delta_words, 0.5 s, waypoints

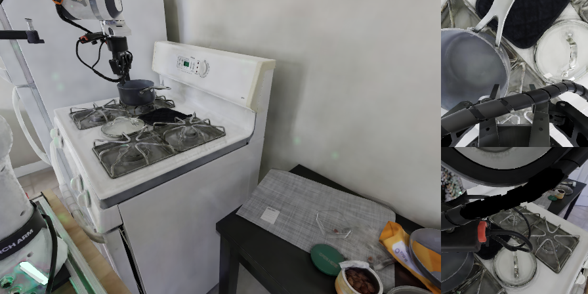R -400 238 929, -1 100 2, -6 2 -100, 45. Camera 404, 1 52 86, 100 -2 0

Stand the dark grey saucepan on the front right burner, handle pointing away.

R left 1 down 76 away 19 tipaway 1 cw 3 tipright 1 open 1
